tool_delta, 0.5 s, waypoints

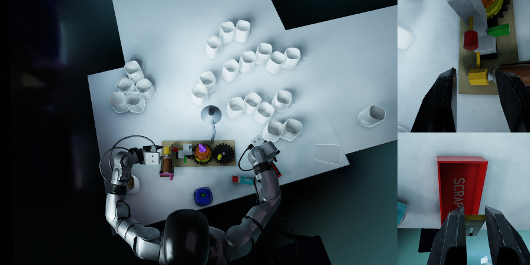R 296 1059 249, 25 97 4, 81 -24 53, 18. L -163 1013 266, 68 65 34, 2 45 -89, 36. Camera 1150, 0 94 33, 100 0 0

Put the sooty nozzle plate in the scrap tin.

R504490539501500500482 L453560427476441482491
